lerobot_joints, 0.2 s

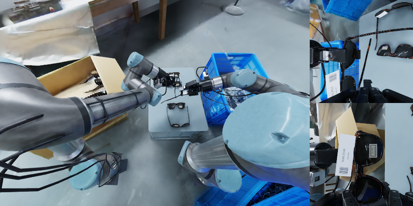R joints 61 -85 117 -72 -38 123, 433 -154 573, -3 91 -40, 2 -40 -92, 52. L joints 51 -71 112 -166 -124 -52, 490 -113 564, 3 -73 -68, -2 68 -73, 0. Camera 72 6 1129, 45 1 -89, 1 -100 0
{"right_j1.pos": 61.1, "right_j2.pos": -85.4, "right_j3.pos": 117.2, "right_j4.pos": -71.7, "right_j5.pos": -38.4, "right_j6.pos": 123.2, "right_grip.pos": 59, "left_j1.pos": 51.2, "left_j2.pos": -71.4, "left_j3.pos": 111.9, "left_j4.pos": -166.0, "left_j5.pos": -123.8, "left_j6.pos": -51.9, "left_grip.pos": 0}

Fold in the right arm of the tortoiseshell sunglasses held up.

{"right_j1.pos": 61.1, "right_j2.pos": -85.4, "right_j3.pos": 117.2, "right_j4.pos": -71.7, "right_j5.pos": -38.4, "right_j6.pos": 123.2, "right_grip.pos": 13, "left_j1.pos": 49.4, "left_j2.pos": -73.1, "left_j3.pos": 113.1, "left_j4.pos": -166.8, "left_j5.pos": -122.7, "left_j6.pos": -53.7, "left_grip.pos": 0}
